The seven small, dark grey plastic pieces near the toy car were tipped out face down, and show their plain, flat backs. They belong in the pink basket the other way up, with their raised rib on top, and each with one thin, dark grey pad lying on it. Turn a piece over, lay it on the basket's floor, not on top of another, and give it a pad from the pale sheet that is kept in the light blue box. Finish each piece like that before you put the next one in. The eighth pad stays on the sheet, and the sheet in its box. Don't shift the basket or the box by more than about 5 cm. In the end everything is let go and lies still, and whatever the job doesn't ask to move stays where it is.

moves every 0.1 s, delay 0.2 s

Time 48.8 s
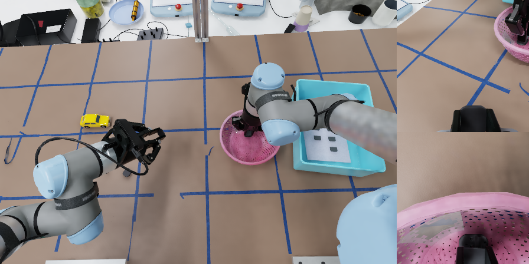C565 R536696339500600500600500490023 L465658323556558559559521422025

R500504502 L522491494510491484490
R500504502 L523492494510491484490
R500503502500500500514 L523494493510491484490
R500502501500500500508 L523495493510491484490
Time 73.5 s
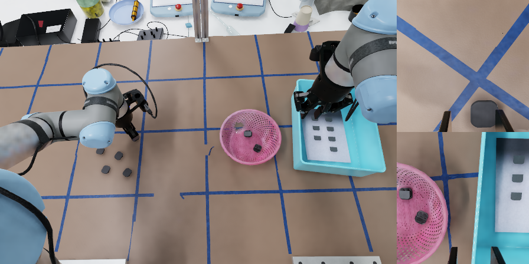C565 R570647329500600500600500491034 L429697341500600500560500420042

R502495501
R501496500
R501497500
R501497500
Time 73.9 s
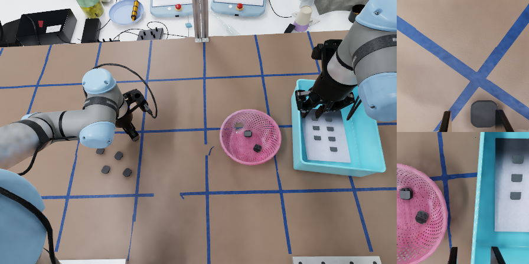C565 R570646329500600499600500491034 L429697341500600500560500420042

R501498500
hold
hold
hold
hold
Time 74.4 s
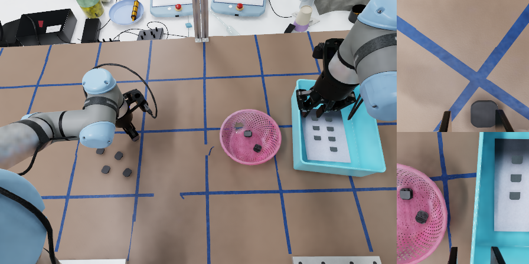C565 R570645329500600500600500491034 L429697341500600500560500420042

hold
R503508503
R514527510
R529555518
R545586522
R558610521
R548592514
R552598507
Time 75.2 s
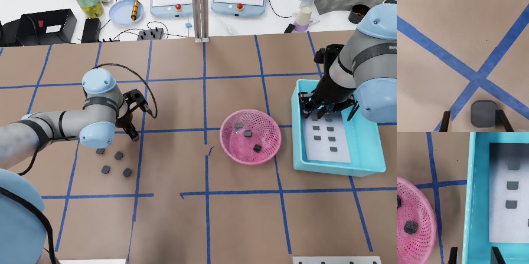C565 R576656333500600500600500491034 L429697341500600500560500420042

R551597498
R549593493
R540578490
R527554491
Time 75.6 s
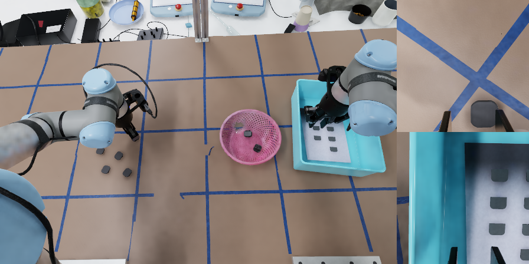C565 R589680335500600500600500491034 L429697341500600500560500420042

R516533493
R508518496
R504510497
R502505498
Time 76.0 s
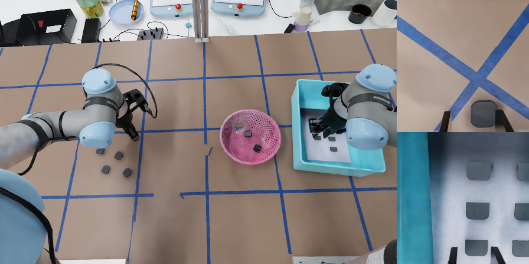C565 R597694334500600500600500491034 L429697341500600500560500420042

R501503499
hold
hold
hold
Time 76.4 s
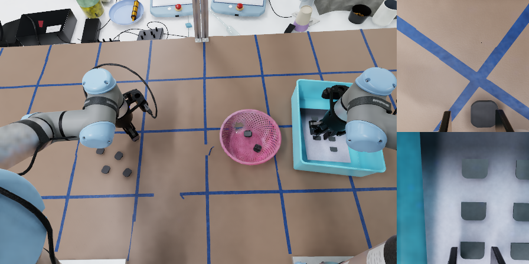C565 R598696333500600500600500491034 L429697341500600500560500420042

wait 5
L501499499
L502499497
L503498496
L504498495
L504498495
L504498495
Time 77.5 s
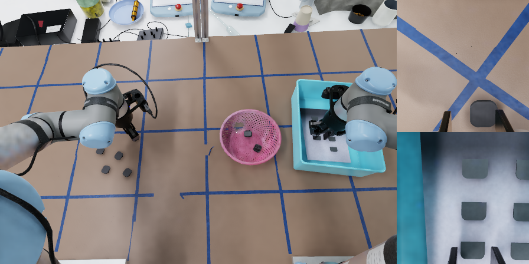C565 R598696333500600500600500491034 L429697341500600500560500420042

L504499495
L504500495
R500501499 L503502496
R499502499 L502503497
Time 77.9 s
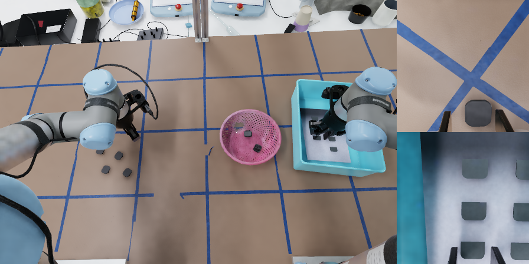C565 R598696333500600500600500491034 L430696340500600500560500420042

R499503499 L501503498
R499504499 L501504498
R499504499 L501505498
R499505499 L501505498
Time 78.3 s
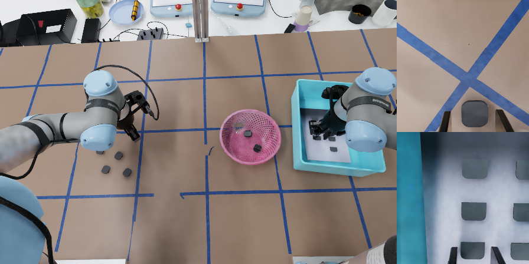C565 R598696333500600500600500491034 L431697339500600500560500420042

R499505499 L501505498
R499505499 L501505499
R499505499 L501505499
R499504499 L500505499
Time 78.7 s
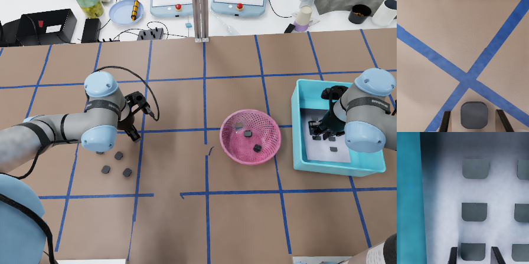C565 R597697333500600500600500491034 L431698339500600500560500420042

R499504499 L500505499
R500505499 L500505499
R500505500 L500505499
R500505501 L500505499
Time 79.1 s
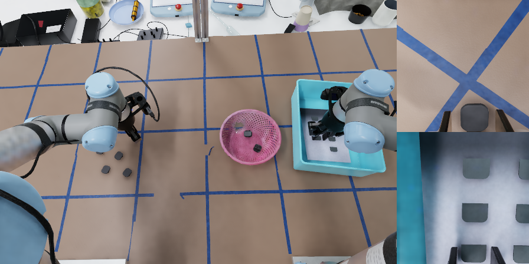C565 R597698333500600500600500491034 L431698339500600500560500420042

R500504501 L500505499
R500504501 L500505498
R500503501500500500483 L500504498500500500460
R500502501500500500483 L500503498500500500460
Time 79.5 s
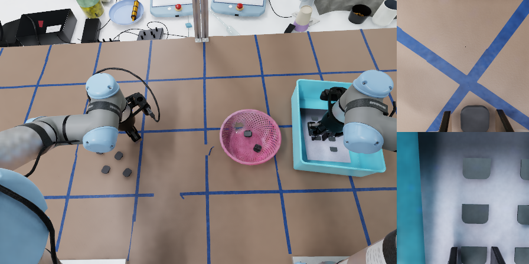C565 R597699333500600500600500491034 L431699339500600500560500420042

R500501501500500500483 L500502499500500500460
hold
R499502499500500500492 L500501499500500500471
R499502499499500500495 L500501499500500500475
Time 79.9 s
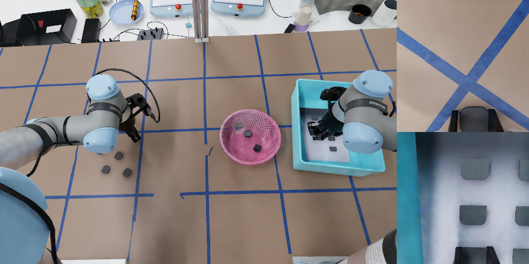C565 R598699334500600500600500491024 L431700339500600500560500420027

R499502499499500500495 L500501499499500500475
R499501499499500500495 L500501499499500500475
R499501499
hold
hold
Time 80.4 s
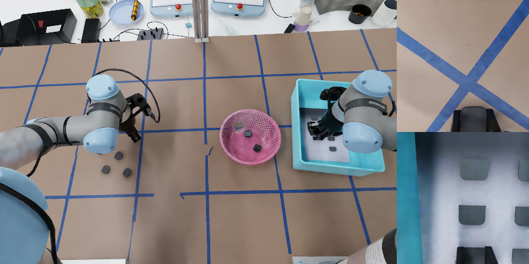C565 R598699334500600500600500491023 L431700339500600500560500420025

hold
R499495499 L501495499
R499489499 L501489499
R498484498 L503484498
R498479499 L505479499
R496477500 L507477499
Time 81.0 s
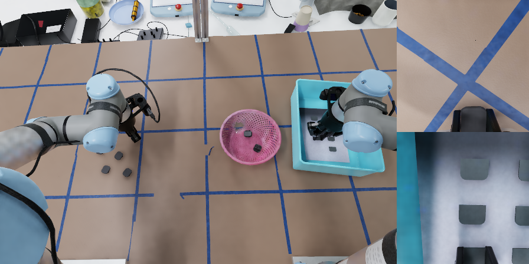C565 R597698333500600499600500491023 L431699339500600499560500420025

R494476499 L509477499
R492476499501497500490 L510477499501500499490
R490477499501496500490 L511477499502499499490
R488478498501493500490 L513477498503499497490
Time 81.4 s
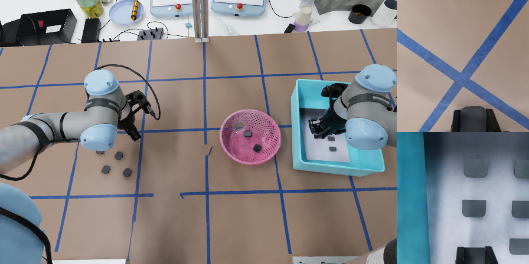C565 R596694333500600499600500491023 L432695338500600499560500420025

R487479498500490500490 L514477498504499497490
R486479498500488500490 L514478497506498495490
R486479498500486500490 L515479497507498494490
R485479498500485500490 L515479497509498493490
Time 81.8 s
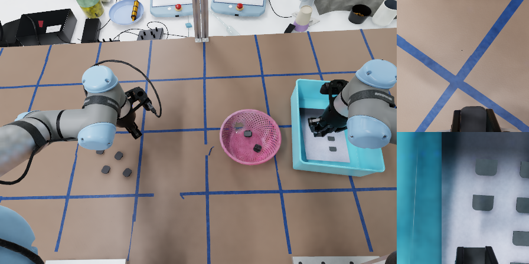C565 R594689333500600500600500496023 L435689338502600502561500421025

R485480498500484500490 L515479497510498492490
R485480498500484500490 L515479498511497491490
R485480497500484500490 L515479498511497490490
R485479497500483500490 L515479498512497490490
